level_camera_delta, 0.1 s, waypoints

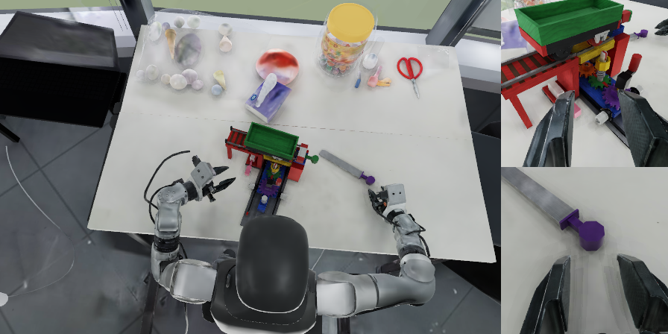R 399 962 331, -15 52 84, 98 -3 19, 35. L -45 844 333, 81 29 51, 53 -1 -85, 32. Camera 993, 2 92 39, 100 -2 0

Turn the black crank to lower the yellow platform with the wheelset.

R499500500501501501501 L556523487505508494499
